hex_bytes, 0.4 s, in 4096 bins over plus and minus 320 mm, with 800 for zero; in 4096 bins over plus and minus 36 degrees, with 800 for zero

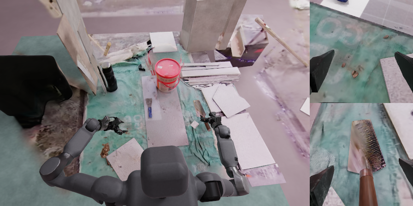R 445 1326 746, -14 59 80, 99 0 17, 88. L -225 1266 601, 63 71 31, 44 0 -90, 83. Camera 1422, 0 84 55, 100 -1 0

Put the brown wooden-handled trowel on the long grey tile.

7D280087B7FA8017FC3818008008008008008000B2
